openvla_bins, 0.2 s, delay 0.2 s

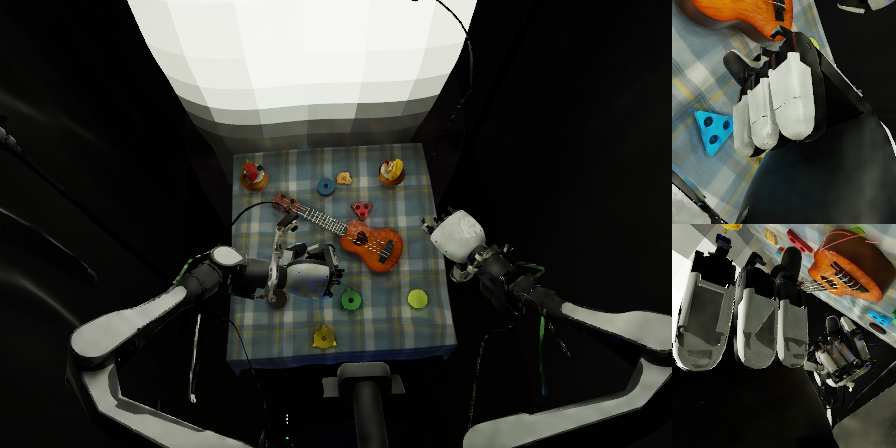R 238 55 1082, -41 34 84, 49 86 -11, 93, tips 37 135 71, 40 13 87, 26 79 3, 39 82 -12, 57 74 -22. L -39 67 1083, 18 -20 96, 94 33 -11, 53, tips 21 -112 82, 23 -37 89, 19 -76 14, 35 -76 4, 52 -75 -7. Camera 1095, -1 -37 -93

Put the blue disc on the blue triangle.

128 128 128 128 128 128 255 128 128 128 128 128 128 128 128 128 128 128 128 128 128 128 129 106 137 126 124 122 162 128 128 128 128 128 128 128 128 128 128 128 128 128 128 128
